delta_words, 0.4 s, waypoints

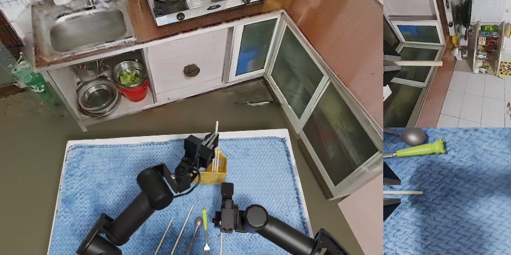R 114 1221 256, 0 100 5, 100 0 -8, 18. L 75 952 506, 55 21 81, 84 -12 -53, 6. Camera 1285, -1 87 50, 100 1 0

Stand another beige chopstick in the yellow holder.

R right 0 tipaway 0 open 1 L left 1 down 102 near 16 tipaway 3 close 6
